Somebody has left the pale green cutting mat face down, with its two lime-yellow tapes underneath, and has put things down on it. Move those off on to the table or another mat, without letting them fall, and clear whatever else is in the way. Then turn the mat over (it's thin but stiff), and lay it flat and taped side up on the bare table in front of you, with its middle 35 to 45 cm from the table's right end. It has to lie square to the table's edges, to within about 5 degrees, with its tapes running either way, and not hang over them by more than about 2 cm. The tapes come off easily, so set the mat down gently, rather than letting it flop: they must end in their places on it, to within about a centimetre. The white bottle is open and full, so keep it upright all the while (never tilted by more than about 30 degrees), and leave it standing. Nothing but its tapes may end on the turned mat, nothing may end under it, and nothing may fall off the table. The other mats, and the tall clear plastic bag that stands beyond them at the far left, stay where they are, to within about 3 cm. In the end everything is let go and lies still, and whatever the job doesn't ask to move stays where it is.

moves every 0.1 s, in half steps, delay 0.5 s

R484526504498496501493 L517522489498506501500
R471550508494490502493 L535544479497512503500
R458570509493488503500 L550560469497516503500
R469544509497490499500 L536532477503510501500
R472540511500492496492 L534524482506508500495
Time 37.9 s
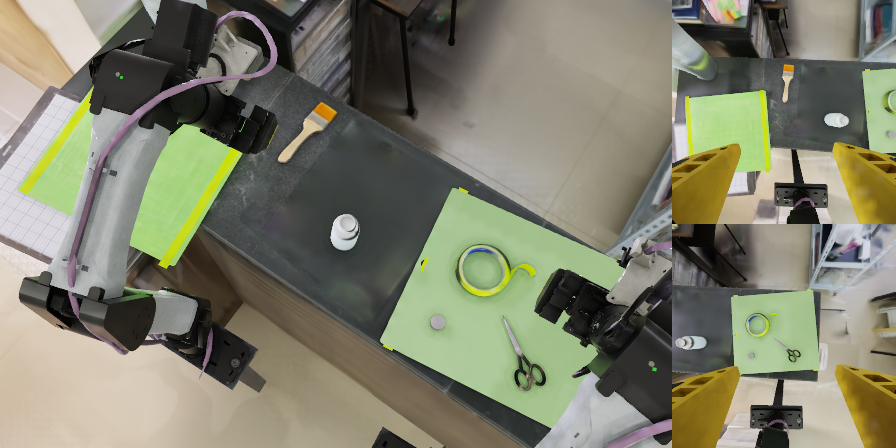C569 R580671292526585546587500451094 L466675366526585546588500452094

R473544513500492496492 L536526483506508500495
R460562514497490497500 L546546475503512501500
R474544511499494498500 L534532482502508499500
R475542513499494498493 L533530486504506498500
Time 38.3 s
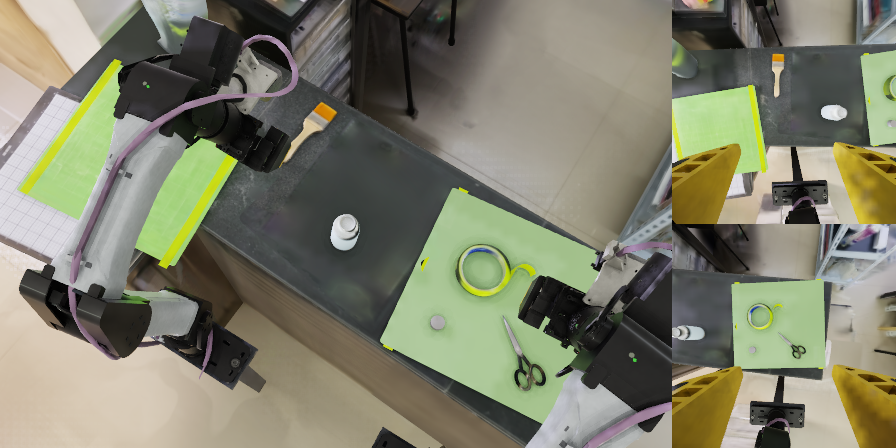C569 R574682292519589542590501456088 L473686360527589538583499444094

R474546515501494497493 L539532484506508498500
R460564514497488499500 L549546473504512500500
R472546510499492498500 L535530481504508498500
R475544513499494498492 L536528487504506498495
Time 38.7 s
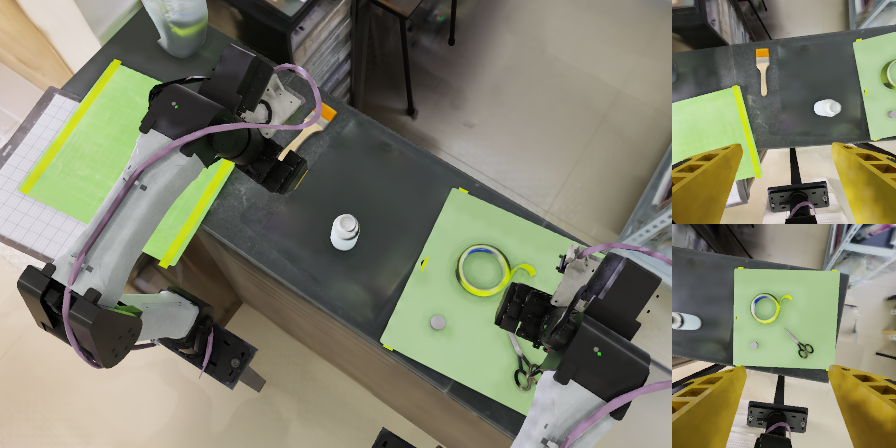C569 R568691294516590541593500462081 L479694355528590534578499437090

R474546515501494497492 L540532488504508498495
R460564514497490499500 L549550477502512499500
R473546509499494498500 L536538483500508500500
R475544513499494498493 L536540487500506500500
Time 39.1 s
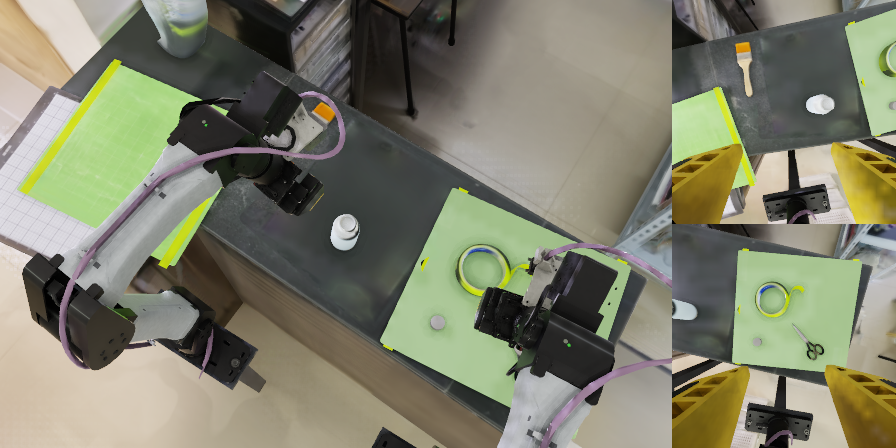C569 R562701295513592538595500468074 L486702350530591530573499431090

R472550516501494497493 L540544488500508500500
R460568514497490499500 L549560477499512503500
R458576513494488500492 L545566479497512503500
R464572517496490500492 L540560486500508500500
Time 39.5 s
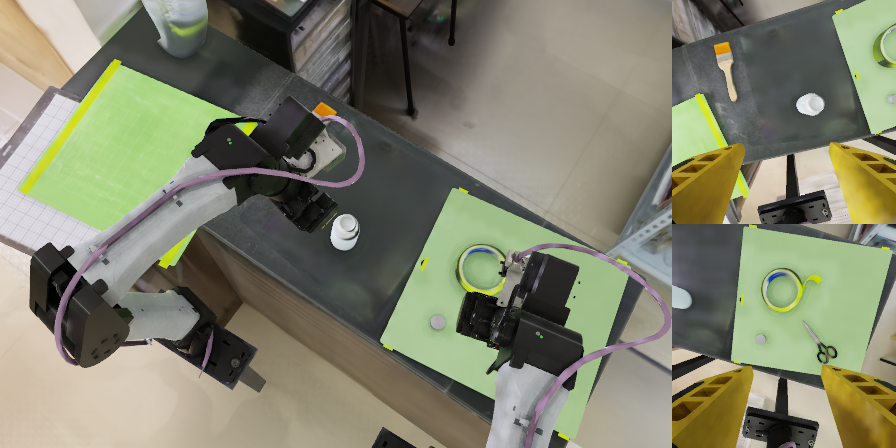C569 R557710296510593536597500474067 L492709346531591528567499426086

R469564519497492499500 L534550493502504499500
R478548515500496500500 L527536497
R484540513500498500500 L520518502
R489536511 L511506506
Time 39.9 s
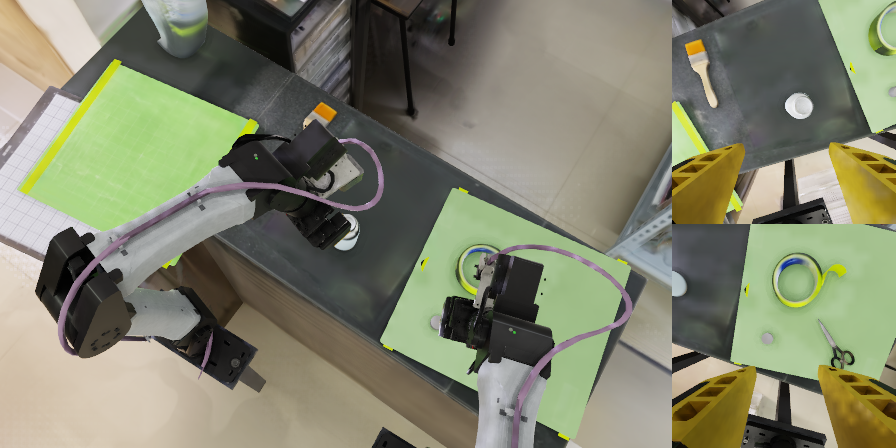C569 R551720297507594534598500480057 L498718342531592523562499421086

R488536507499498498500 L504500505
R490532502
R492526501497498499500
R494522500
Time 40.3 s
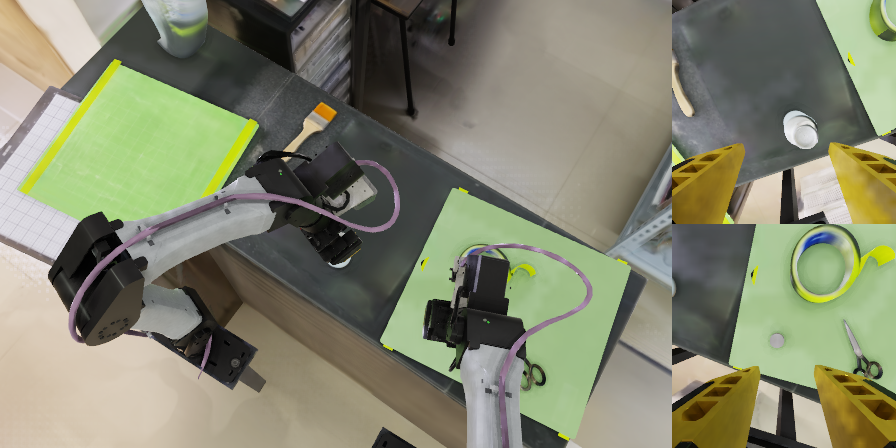C569 R547728299505594533599500485053 L502725340532592522559499419086

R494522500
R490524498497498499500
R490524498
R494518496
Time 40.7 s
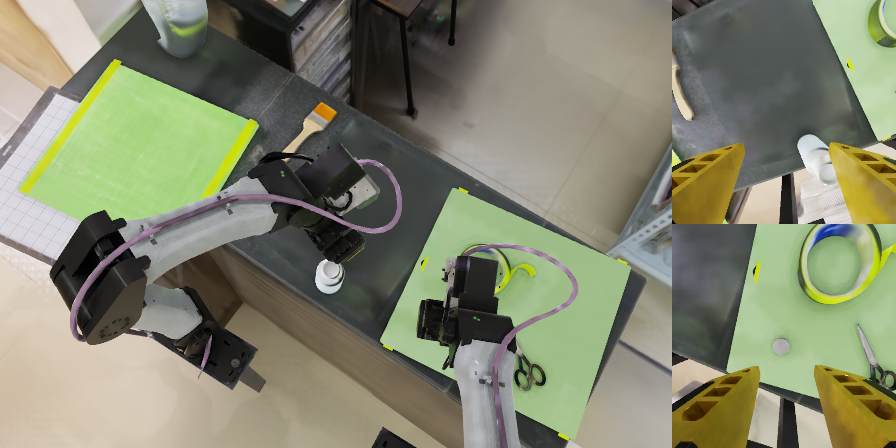C569 R545733300504594533599500486053 L503725341533592523560499420086

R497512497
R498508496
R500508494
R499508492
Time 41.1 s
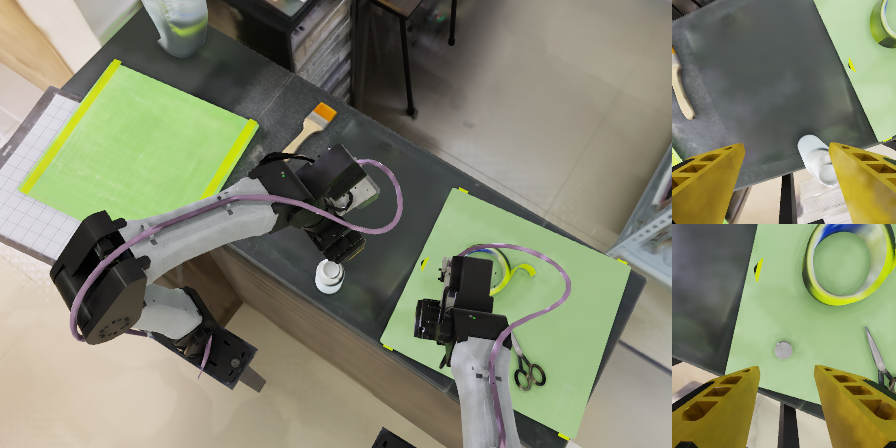C569 R544736301504594533599500487053 L503725341532592524560499420086

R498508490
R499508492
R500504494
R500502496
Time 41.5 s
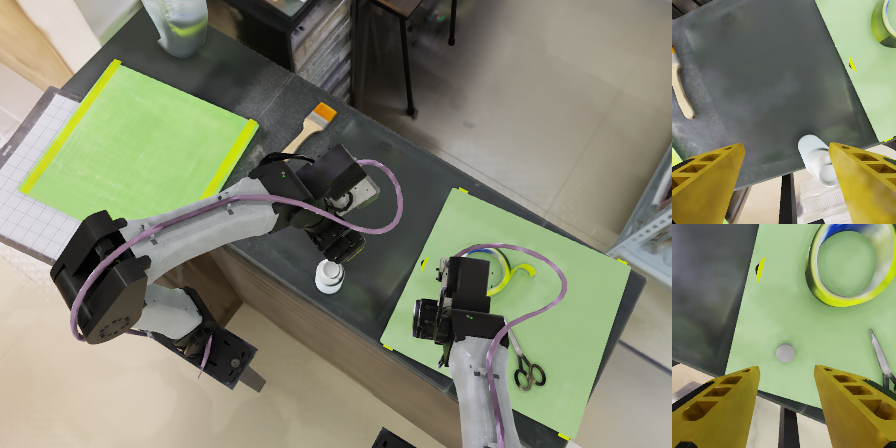C569 R544736301504594533599500487053 L502725341532592524561499420086

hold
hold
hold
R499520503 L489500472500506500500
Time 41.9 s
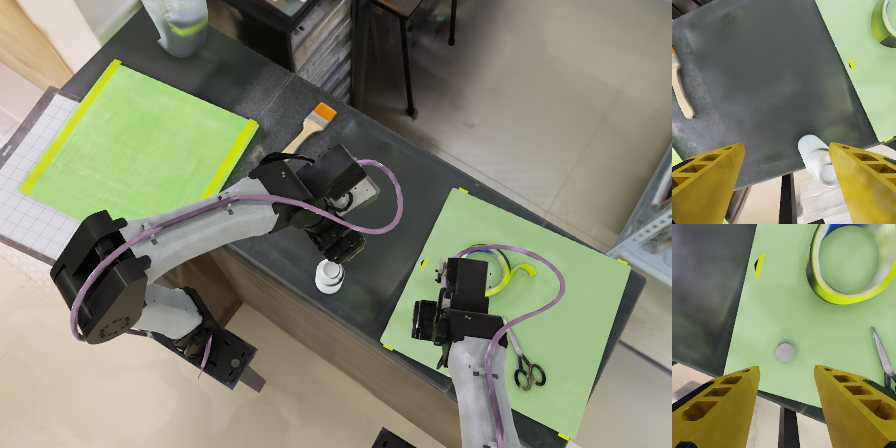C569 R544737301504595532599500487053 L502725341532592524561499420086

R499538507498498501500 L478500446498512501500
R498548512 L471496425499516498500
R501542519 L470484422502514495500
R502526525507498501500 L470484422502514495500
R501518528509498501500 L466488423501512497500
R501510523509500501500 L473492451
R501504517507500501500 L482494477
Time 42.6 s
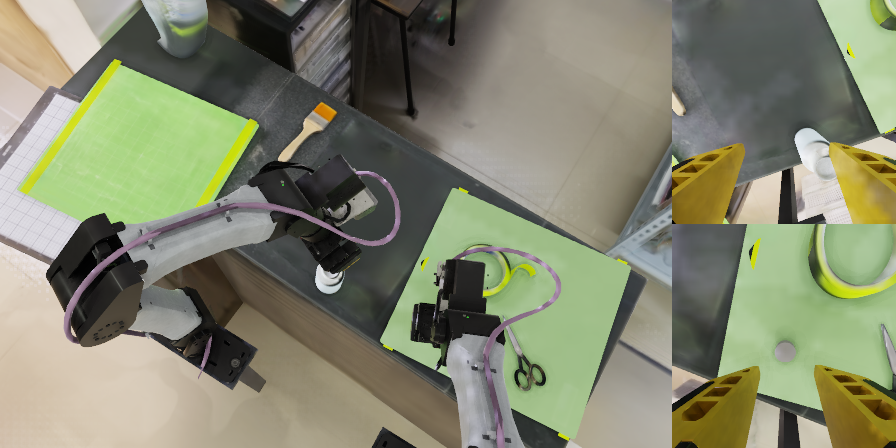C569 R543743299504596528599499487053 L500727333531593520556499417086

R501500513 L499518503
R500498511 L509542511
R499498509 L518558516
R499500507 L527552519
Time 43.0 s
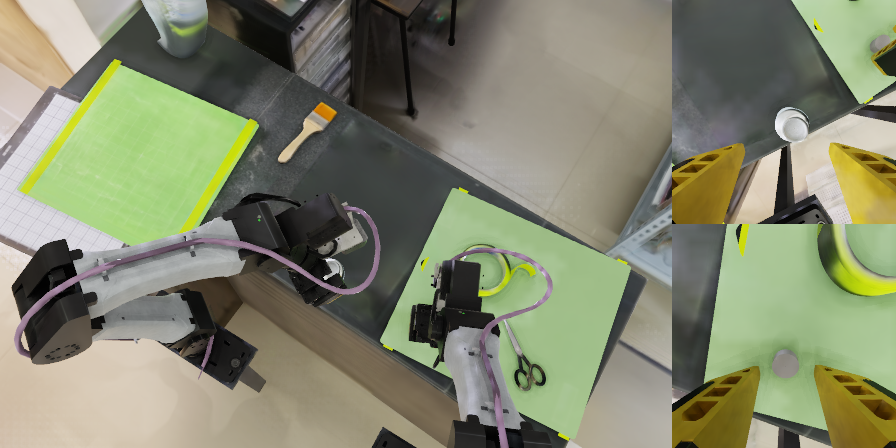C569 R544747301504596528599499487053 L496726320535592518547499412086

R499500507 L534534520504498490500
R500500504 L535522522505498487500
L531518522506498489500
L525516518504498490500
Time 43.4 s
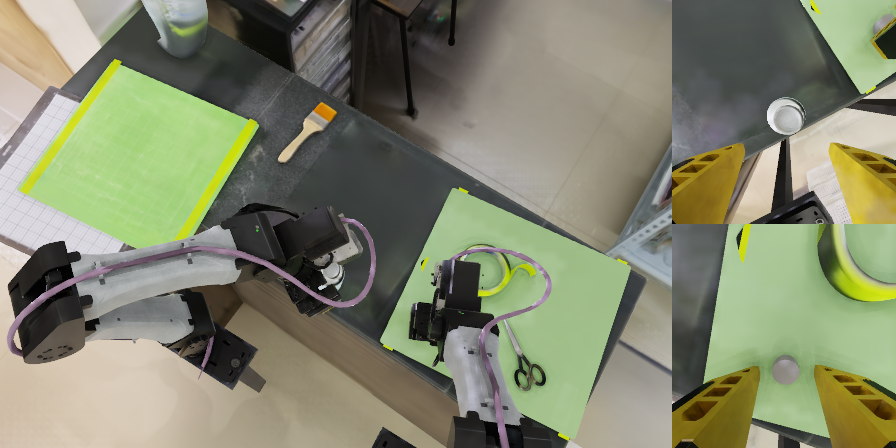C569 R544747302504595530599499487053 L494733319531594516548499412086

L522512517505498491500
L520508516503498492500
L518506516503498492500
L514508514503498492500
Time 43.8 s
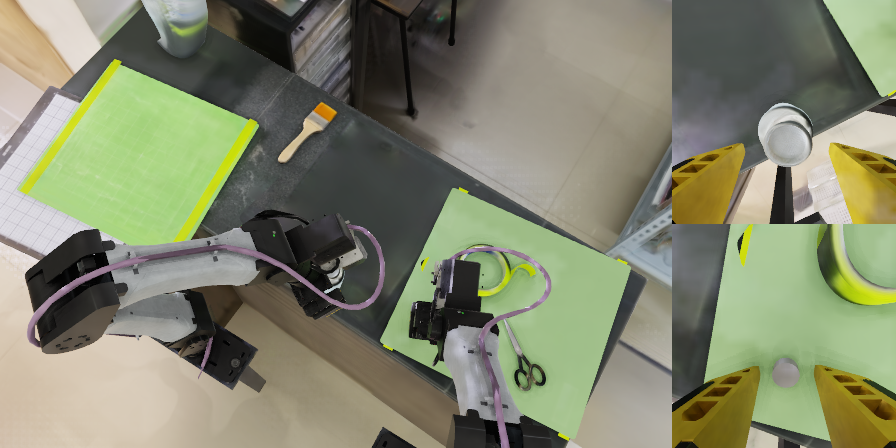C569 R544747303504595531599499487053 L497739320532593516548499412086

L514510514504498494500
L512508512502498495500
L512502512502498495500
L509496511502498495500
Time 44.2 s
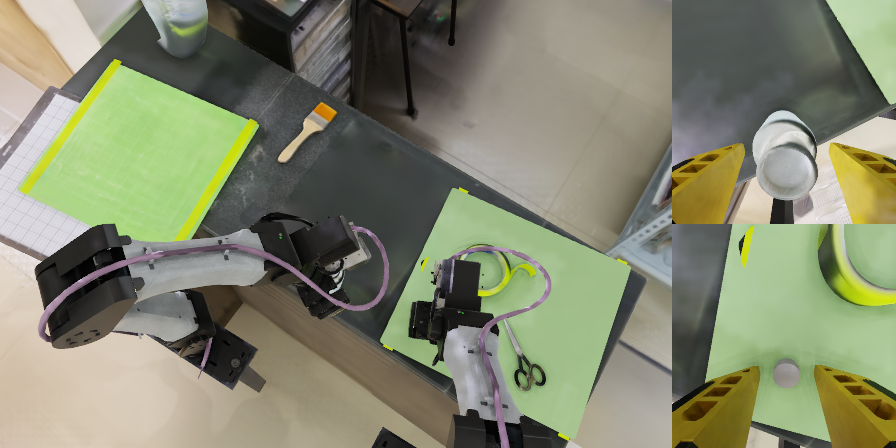C569 R544747303504595531599500487053 L499742321533593517548499412086

R500498500500500500495 L508496510502498495495
R500498500500500500495 L506496510502498495495
R500498500500500500493 L506496508503498497493
R500498500500500500493 L504498505501500497493
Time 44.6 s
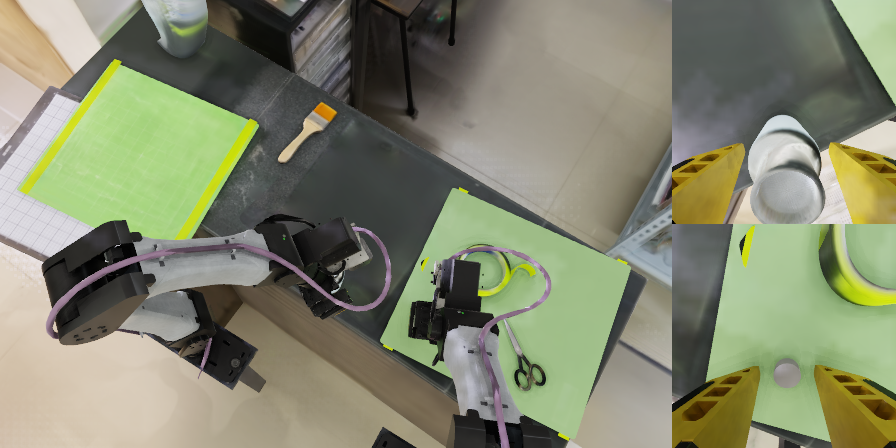C569 R543747303504595531599500487053 L500744322533593517548499412086

R500498500500500500493 L501498502502500499493
R500498500500500500493 L501498502500500500493
R500498500500500500493 L500500500500500500493
R500498500500500500493 L500500500500500500493
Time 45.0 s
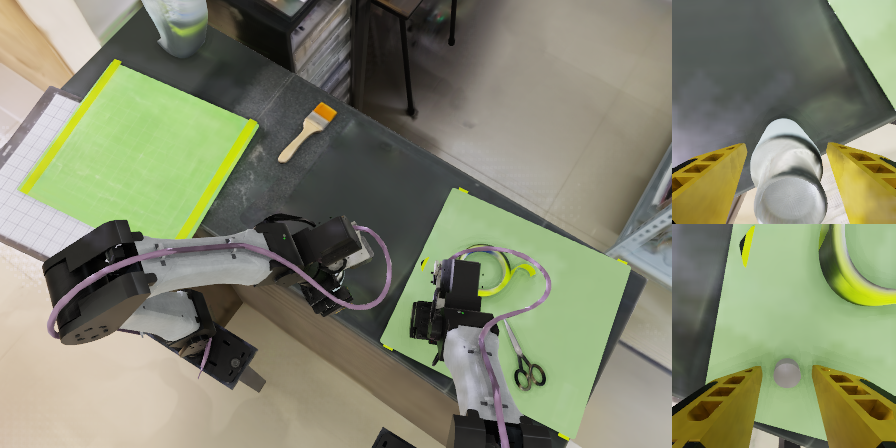C569 R543747303504595531599500487047 L500744323534592518549499413080

R500498500500500500493 L500500500500500500493
R500498500500500500493 L500500500500500500493
R500498500500500500493 L500498500500500500493
R500498500500500500493 L500500500500500500493
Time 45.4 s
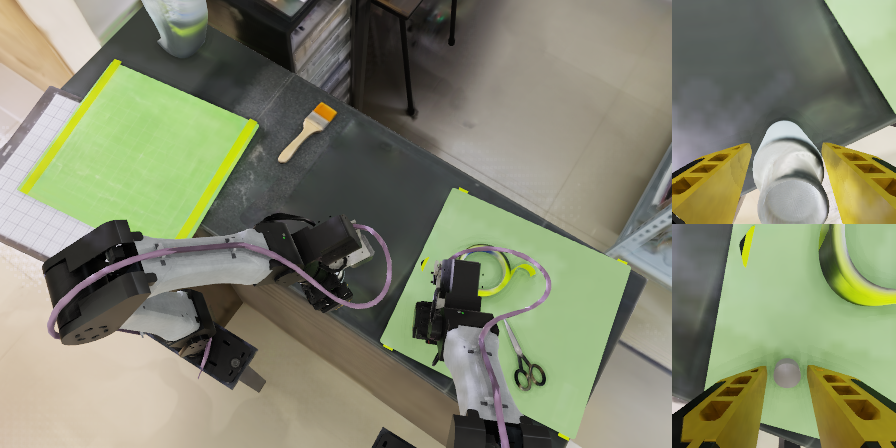C569 R543747303504595531599500487036 L501744323535592518549499413070

R500498500500500500493 L500500500500500500493
R501498502500500500493 L500500500500500500493
R501498502502500499493 L500500500500500500493
R501498502502500499495 L500500500500500500493
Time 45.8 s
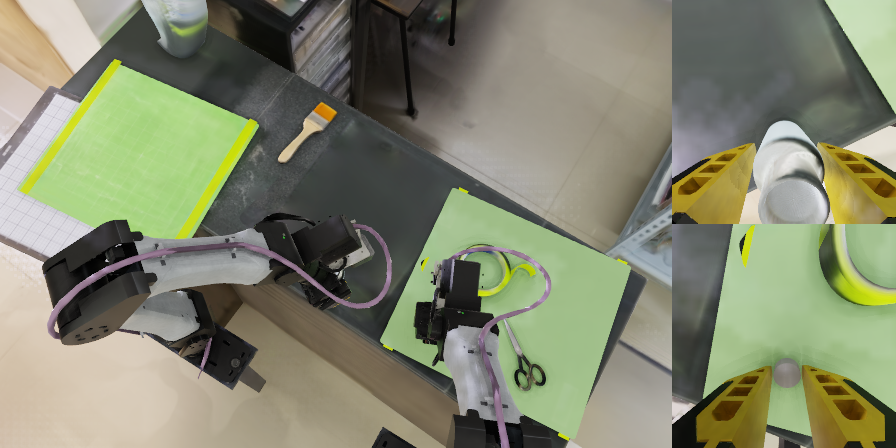C569 R543747302504595531599500487027 L501744323535592518549499413060

R501498502502500499507 L500500500500500500493
L500500500500500500495
L500500500500500500495
L500500500500500500507
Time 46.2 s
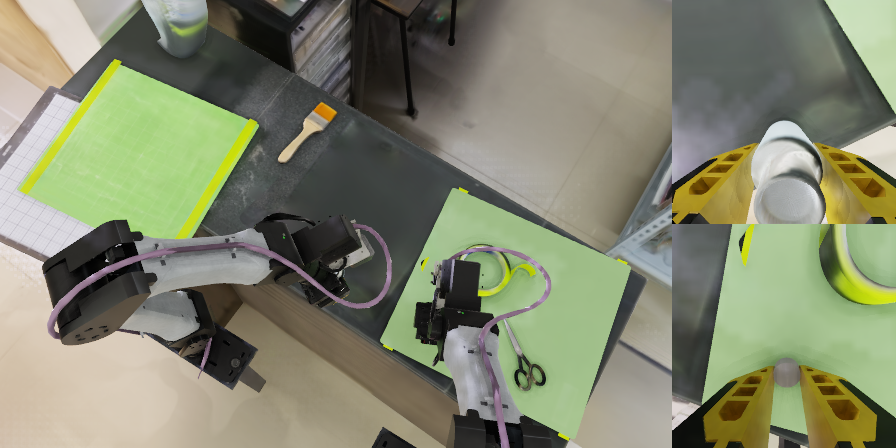C569 R543747302504595530599500487023 L501744323535592518549499413051

hold
hold
hold
hold
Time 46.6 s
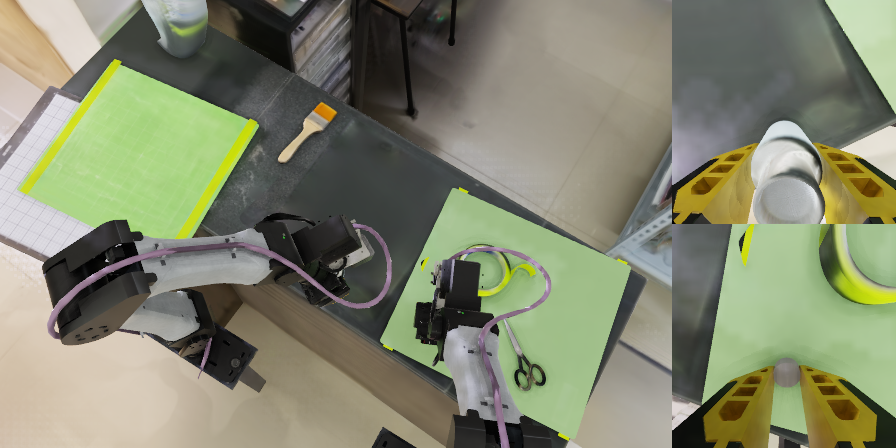C569 R543747302504595531599500487023 L501744323535592518549499413050

L493470503
L488442507500496500500
L488440507
L477440523501490497500
L454454534501484497500
L448466530500484500500
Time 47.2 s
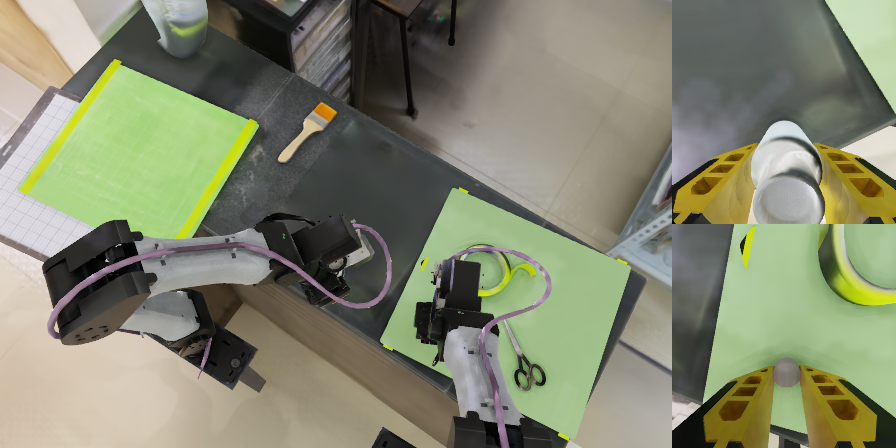C569 R543747303504595531599500487023 L500744323535592518549499413050

R494480500500498500500 L444470532500484500500
R490460502 L439476532498484501500
R488446503 L435480536498482501500
R472452511498494501500 L432484535500482500500
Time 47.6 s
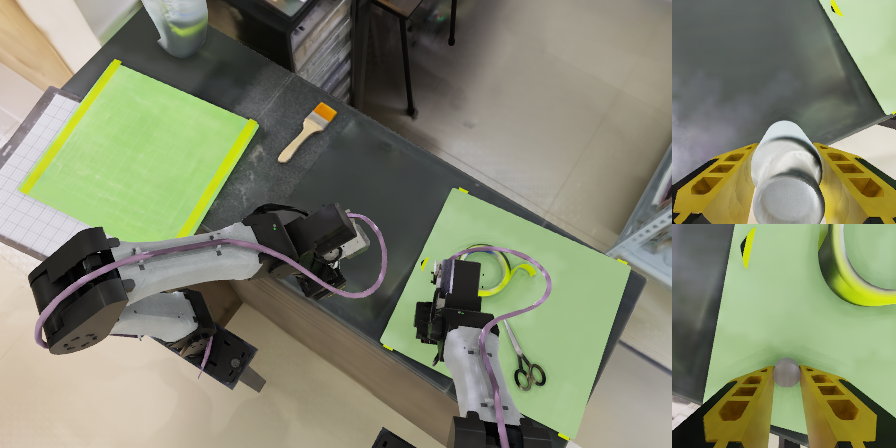C569 R543747303504595531599500487023 L496737327533592521555499417050

R458468513494492500500 L434488534499482498500
R446482511489490500500 L430494535497482499500
R462490507489496500500 L450496521497490499500
R461496510491496499500 L453496522497492499500
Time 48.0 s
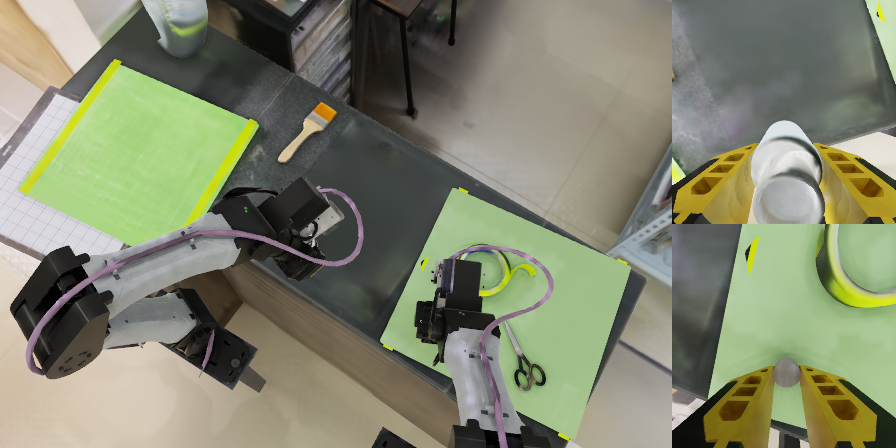C569 R543742304504594533599500488023 L486734335529592526567500426050

R458498513490496498500 L450496525499490498500
R444496521492492497500 L435494536498482496500
R459496517495496498500 L454494525501490497500
R456500520495496498500 L459494528500492496500
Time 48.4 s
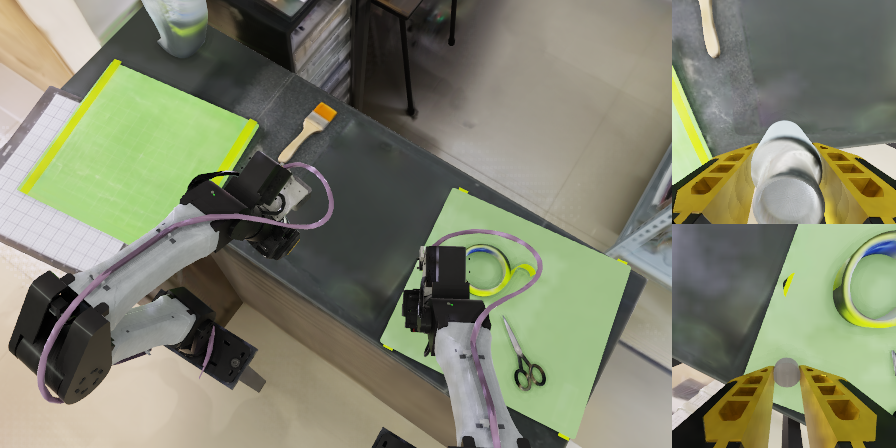C569 R535736308500594535600501496023 L473733344524592531578501437050

R449504523492496497500 L457492533498490496500
R429506534494490496500 L441492546500482496500
R448506526495494498500 L461484542503488497500
R451506523495494498500 L463478548507490495500
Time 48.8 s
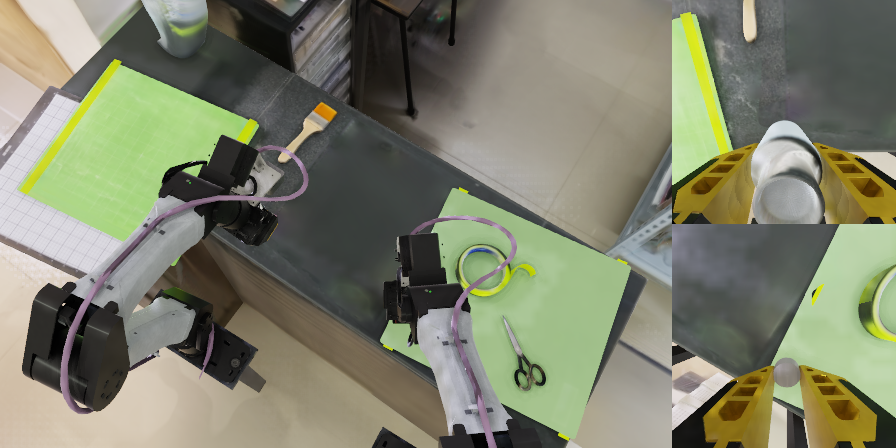C569 R527735311498594534600501503023 L463733349520592534585501448050

R449506528497494497500 L458476556508488494500
R433506536496490495500 L441478566508482494500
R447508524496492495500 L458480554509488496500
R450508525496494495500 L460480555511490495500
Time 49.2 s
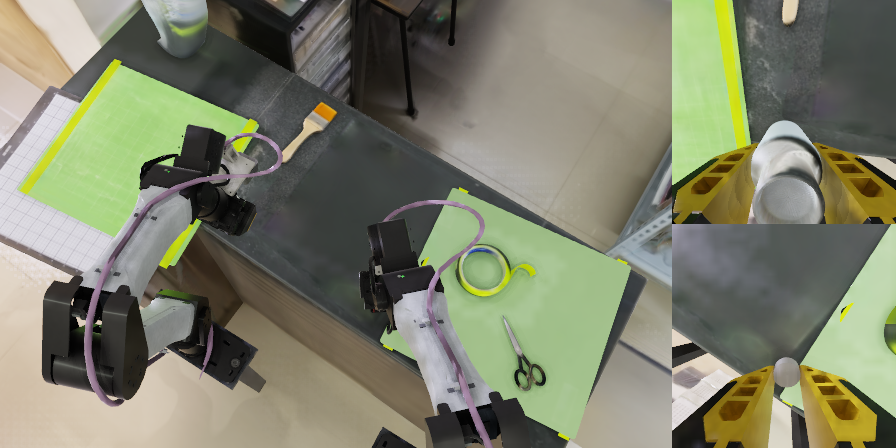C569 R517735315495594533599501510023 L452735353515594532591500458050

R448508526494494496500 L457478557511486495500
R432508535494490496500 L440478568509480496500
R447510524494492496500 L455478560510486498500
R449512519493492494500 L455478560510486498500
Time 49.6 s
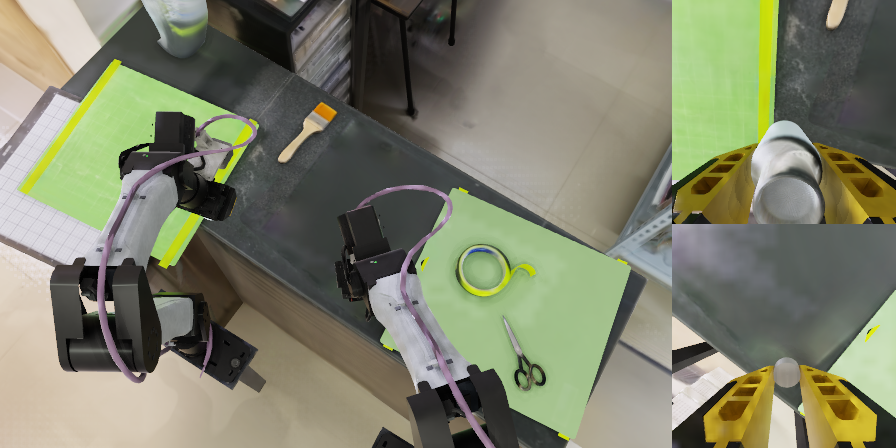C569 R507735321493594533599502517023 L443734360511594533595499469050

R447514520493492494500 L448480558510484498500
R432514528493488494500 L434482566508478499500
R449514519493490494500 L449482556510484498500
R451514518493490494500 L450482557510484498500
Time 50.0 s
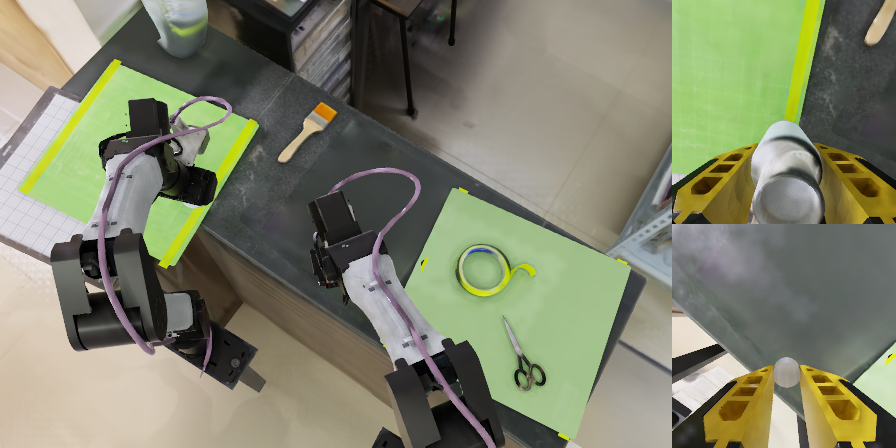C569 R497734326490594533597502523023 L434734366508594534598499480050

R449516519493490494500 L444480558508480499500
R432516528493486494500 L431482568508474499500
R447518518493488494500 L447482555508478499500
R450520514492488492500 L445484551507478501500
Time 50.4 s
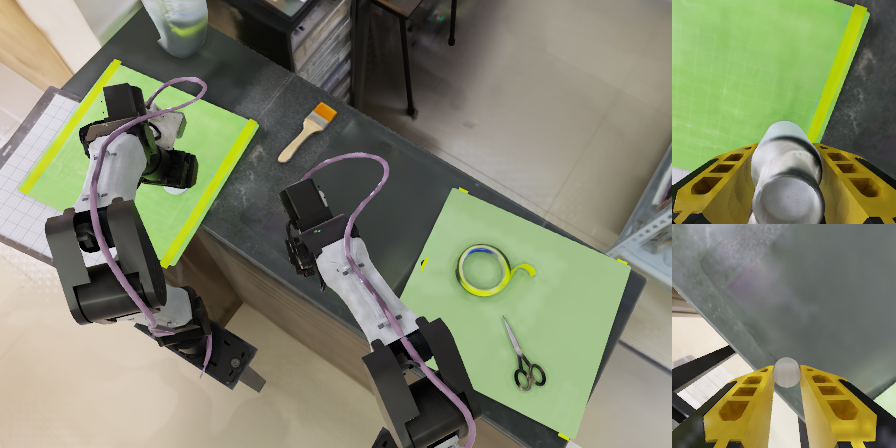C569 R487734331488594532595502530023 L424734373504593536600499490050

R450522514492486492500 L440484553506476500500
R435522525492484492500 L426484563506470500500
R451524512492486492500 L444486547504476500500
R454532508491488493500 L447492544504476500500
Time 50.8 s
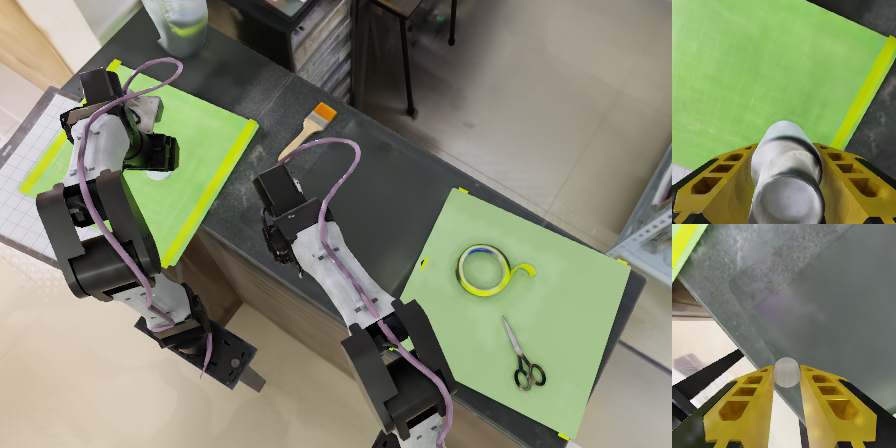C569 R477734337486594532594502535023 L415733381501593537600499501050

R456538508490488491500 L445498545502476499500
R455538512491488493500 L443502545502476499500
R455546506491488493500 L444508543502476499500
R464548497489488494500 L455510534503480501500
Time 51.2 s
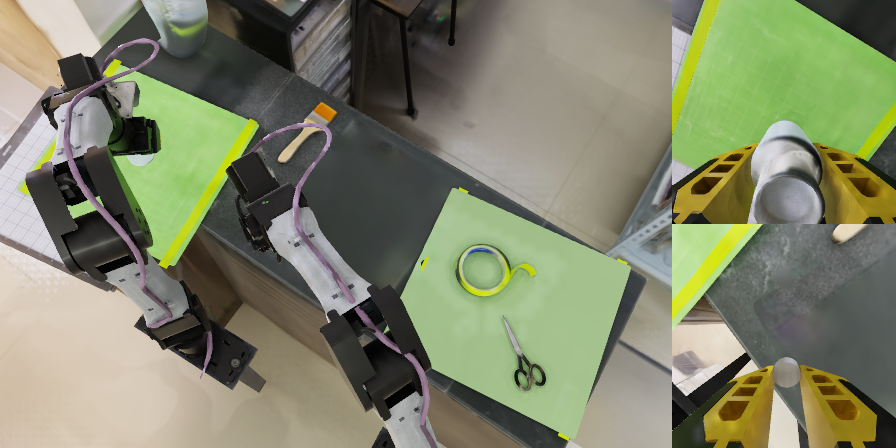C569 R468734342484593532591501542023 L404733388496592538599499513050

R470546500491490493500 L462508533504484500500
R479548496491492495500 L468510528504486500500
R486550493491494495500 L475510528507490501500
R490550491491496495500 L480508525507492501500
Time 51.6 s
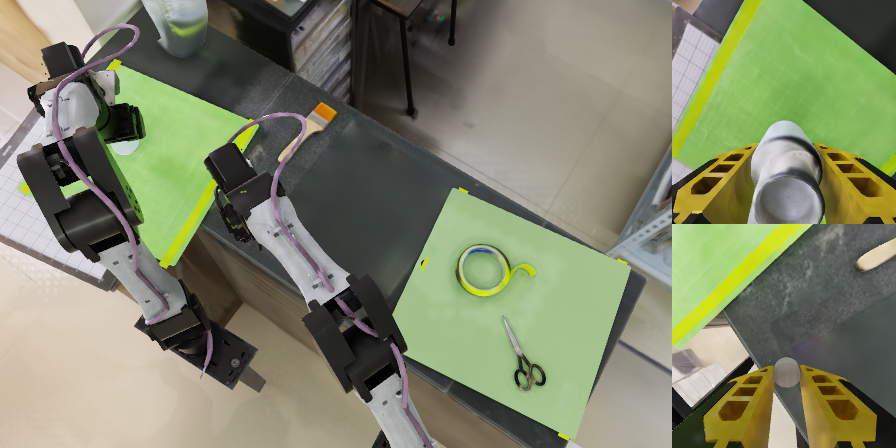C569 R461736346483594531589500546023 L396735393492593536597499524050

R489546494492496497500 L482506525507494501500
R489542494494496496500 L483504522507494501500
R489538494495496498500 L487504521507494501500
R489538494 L489506520507496501500
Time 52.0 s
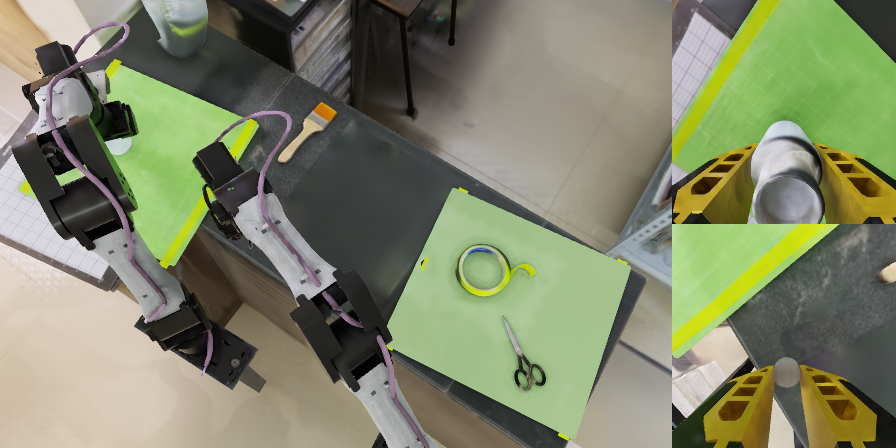C569 R457739347483594530587500550023 L392739395490593535596499530050

R490540496 L492508516505496502500
R491540495 L493510514
R494542492495498498500 L496508510
R495542489494498496500 L497506508
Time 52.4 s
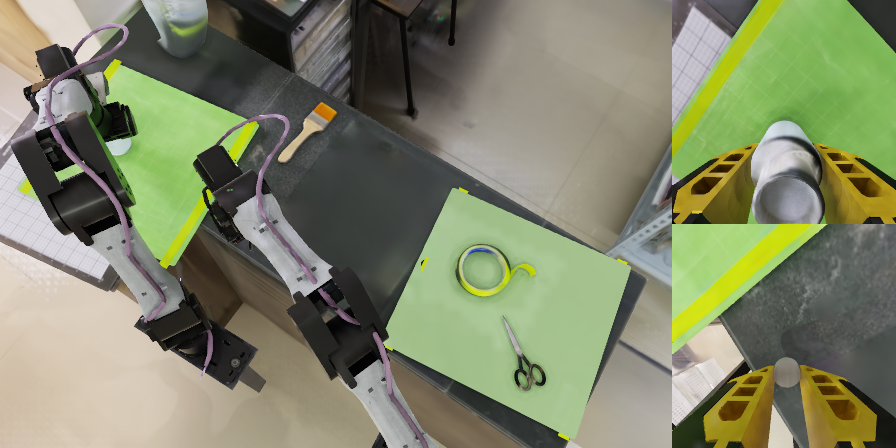C569 R457743347484595528586500550023 L391741397490593535595499531050

R496540486492498497500 L499504507
R496538486492498497500 L499504507
R496538486492498497518 L500504504502498499536
R499534487494498496518 L500504504502500499536
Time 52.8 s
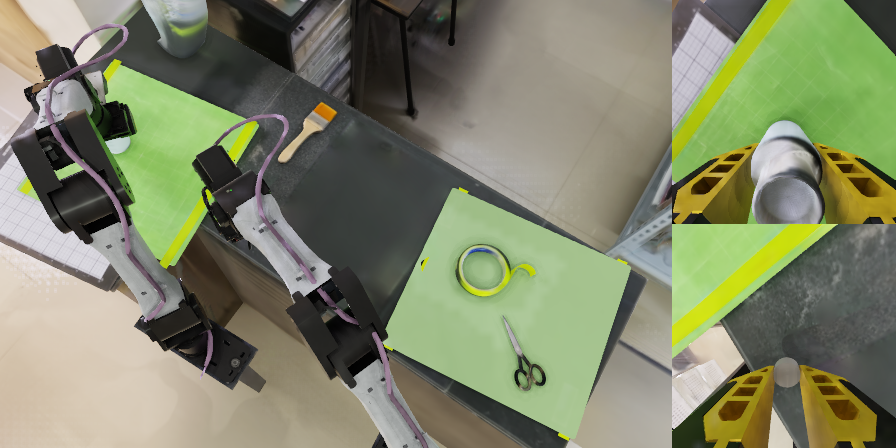C569 R456743348483594530586500551023 L390742398489592536595499532050

R501522491495500498512 L501504502500500500521
R500508496 L502504499
L503504497
R499496503 L503502497
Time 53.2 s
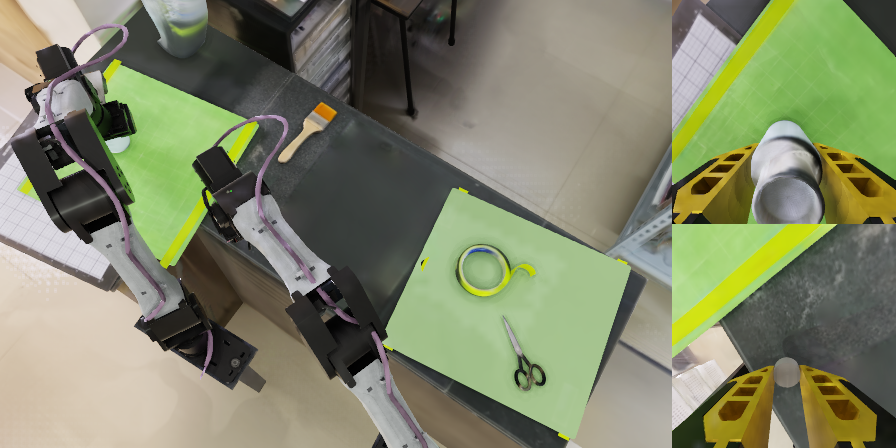C569 R456745347483594529586500551029 L389742399488592537595499533065

R501496502 L504500498
R501496502
hold
hold
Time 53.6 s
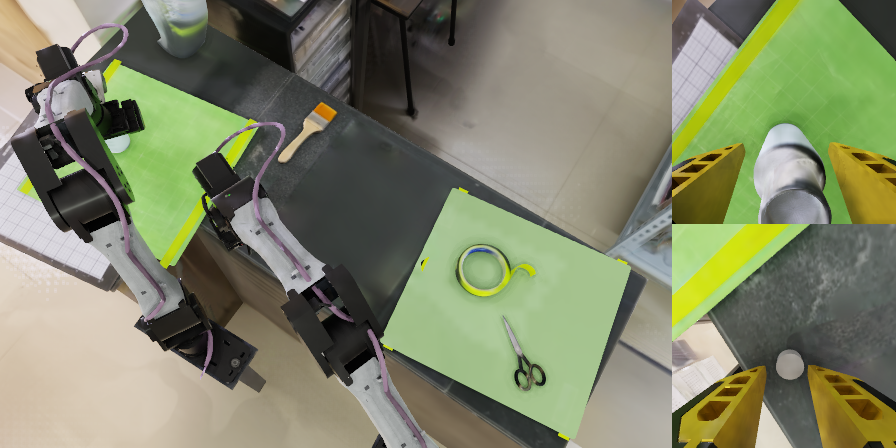C569 R456748346484595526586500551041 L389742399488592538594499533085

hold
R499496503
R499496503
hold
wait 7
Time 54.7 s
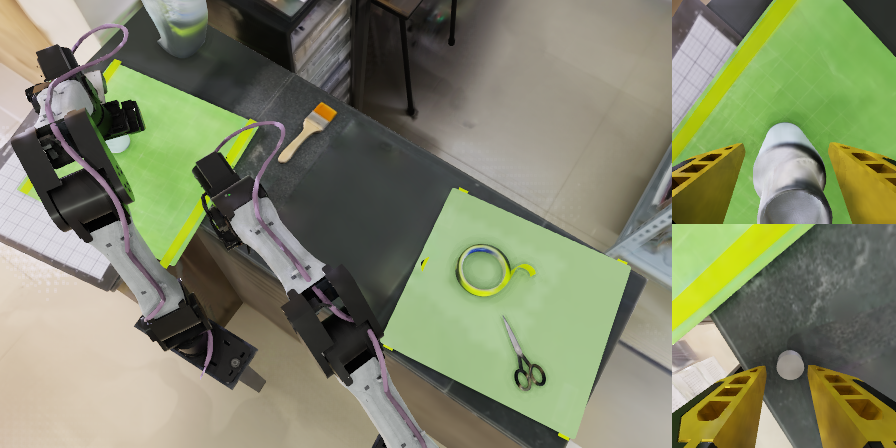C569 R455748346484595527586500551041 L389743399488592537594499533085

hold
R510468492 L501480493
R516434482 L504462488
R538422471499500498500 L507434480
R555410464502502499500 L508404477
R552416470 L504398483508500503500
R563430474503502503500 L507392491510504504500
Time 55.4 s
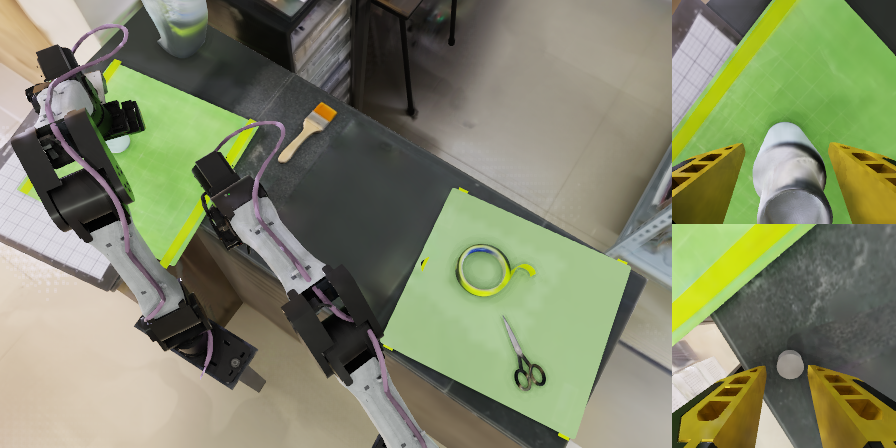C569 R456748346484595526586500551041 L389743398488592537594499533085

R574448476503504501500 L513400490508506503500
R572462475 L515414489505506502500
R571462477503502503500 L536430487503512503500
R569462478506500504500 L553444482503518503500
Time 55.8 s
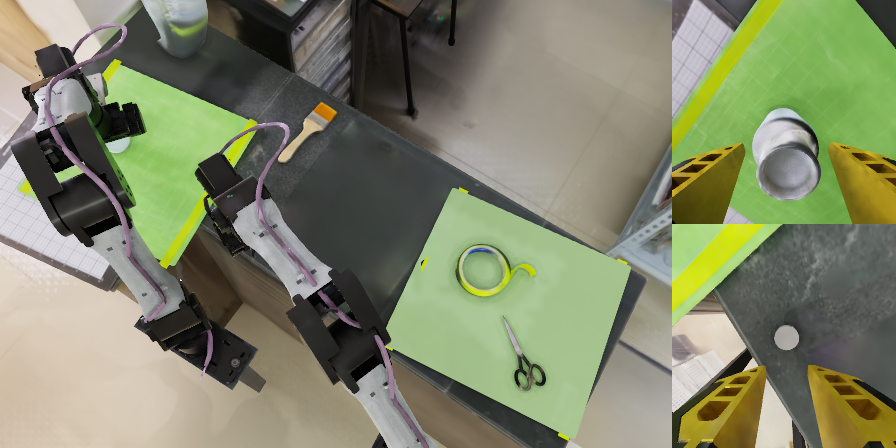C569 R461741340487596523586500551041 L391736395489593534594499533085

R575466473506500504500 L570454480503522503500
R580468473506500504500 L580466473503526503495
R581470475506500504500 L583476470503526501495
R580474473506500504500 L583482470503526501500
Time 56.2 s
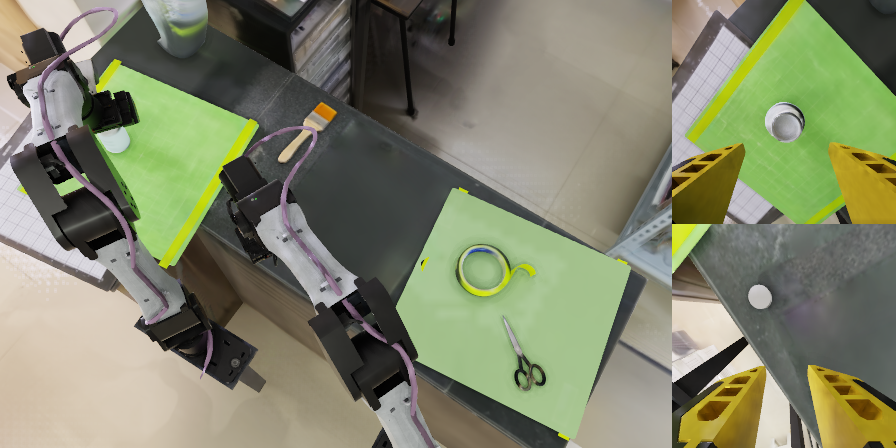C569 R472738335489597520588500548041 L393726393489593535594499533085

R554476484506498504500 L557482481503520501500
R551478481506498504500 L560486482505522502495
R556480479506498504500 L568488481505524502495
R573482468503498501500 L584492474505528502500
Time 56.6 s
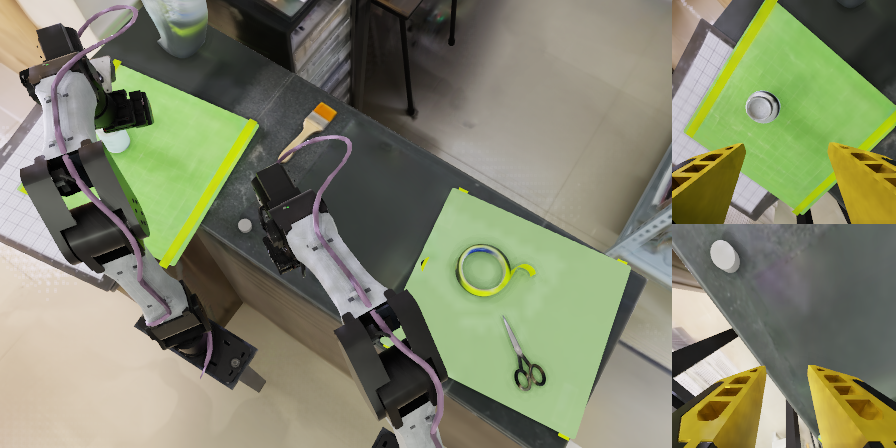C569 R485736329491598518589500545041 L404723390492593536597499523082

R560478477 L566484486508522503500
R558478478505498502500 L562486487510522502500
R561484470503498501500 L566488486510522502500
R575486462 L580492478507524501500
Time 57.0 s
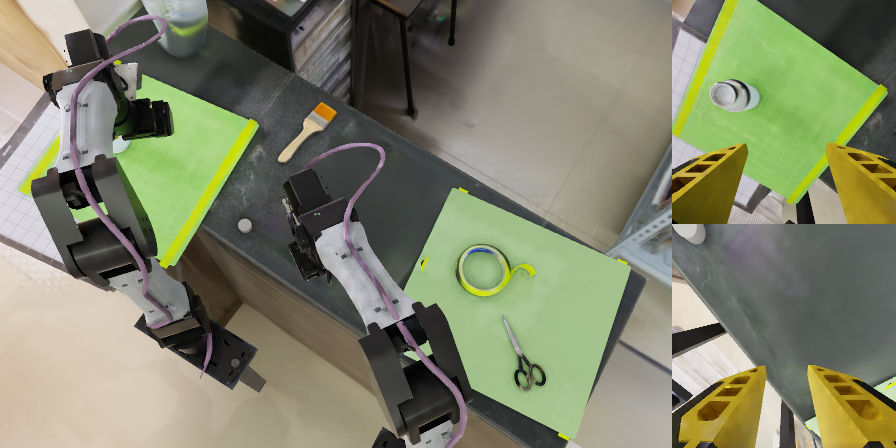C569 R495736325491598517590501544041 L415723385496594535599499513077

R560484473 L564488487509520501500
R558484474504498500500 L560488488509518501495
R561486470503496501500 L564490487509518501495
R575490460500498500500 L579494482506522500495
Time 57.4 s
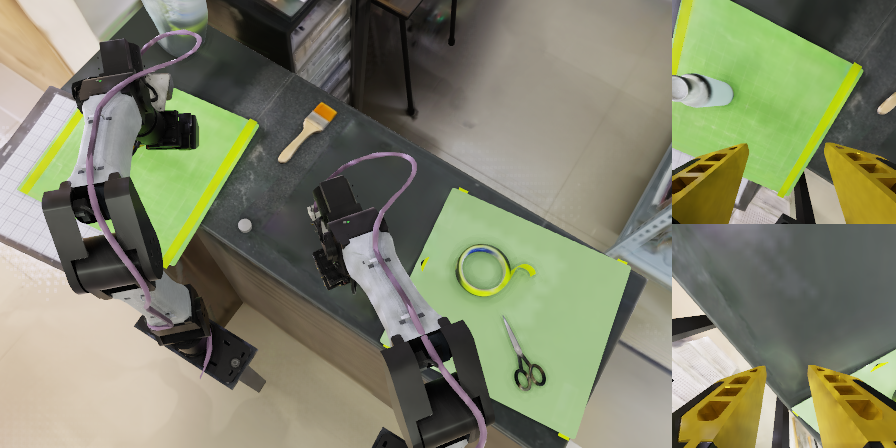C569 R505735321492598516591501542041 L427724381500594535600499501077

R561488468 L564490487508516499500
R558488467502496499500 L562490487508514499495
R560490462500496500500 L567492483508516499500
R574492454 L580494480508520499500
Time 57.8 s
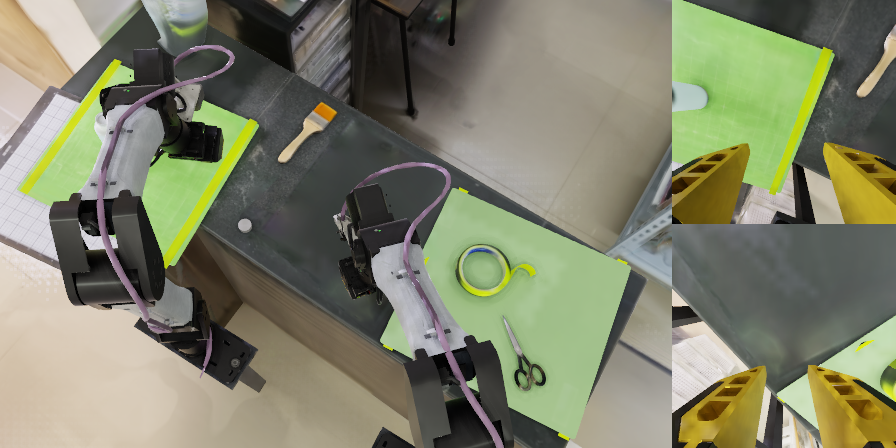C569 R515735317493599515592501540041 L438725378504594534599500489073

R560492462500498500500 L562492487508516499500
R556492462497496499500 L560492488508514499500
R559494458497494499500 L564492488510514498500
R571496451496496500500 L579494480508518499500
